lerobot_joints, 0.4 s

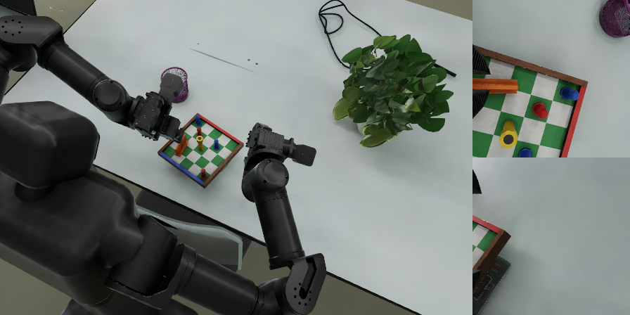R joints 162 -122 -163 -126 -166 -25 -68, 466 -233 163, 40 40 -83, -87 -13 -48, 70. L joints -101 23 -109 -121 161 -16 78, 397 -15 153, 34 3 -94, 6 -100 0, 15. Camera -166 -492 1236, 46 23 -86, 44 -90 0
{"right_j1.pos": 161.8, "right_j2.pos": -121.5, "right_j3.pos": -162.7, "right_j4.pos": -125.6, "right_j5.pos": -166.4, "right_j6.pos": -24.6, "right_j7.pos": -68.1, "right_grip.pos": 74, "left_j1.pos": -101.4, "left_j2.pos": 22.6, "left_j3.pos": -108.6, "left_j4.pos": -121.1, "left_j5.pos": 160.9, "left_j6.pos": -15.6, "left_j7.pos": 78.4, "left_grip.pos": 16}

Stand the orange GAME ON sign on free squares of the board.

{"right_j1.pos": 161.8, "right_j2.pos": -121.5, "right_j3.pos": -162.7, "right_j4.pos": -125.6, "right_j5.pos": -166.4, "right_j6.pos": -24.6, "right_j7.pos": -68.1, "right_grip.pos": 74, "left_j1.pos": -108.6, "left_j2.pos": 29.1, "left_j3.pos": -104.3, "left_j4.pos": -126.9, "left_j5.pos": 167.5, "left_j6.pos": -12.7, "left_j7.pos": 81.2, "left_grip.pos": 17}
